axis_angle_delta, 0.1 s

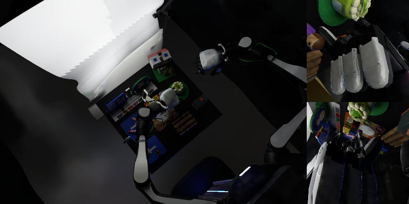R 407 -290 161, -43 44 -79, -71 -70 0, 25, tips 40 96 67, 43 46 72, 23 74 5, 38 72 -9, 49 71 -26. L 454 -54 67, -23 -5 -97, -9 -99 7, 17, tips 34 -94 73, 35 -49 74, 17 -76 7, 31 -76 -4, 42 -79 -24. Camera 215 248 1392, 21 -19 -96, -68 -74 0

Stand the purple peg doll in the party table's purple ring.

right position: 0.0 0.0 0.0; rotation: 0.17 -0.12 0.98 0.1; gripper: 2.8; thumb: 0.0 0.0 0.0; index: 0.0 0.1 0.0
left position: -1.7 0.7 -0.2; rotation: -0.04 0.03 -1.00 9.9; gripper: 0.0; thumb: 0.0 0.0 0.0
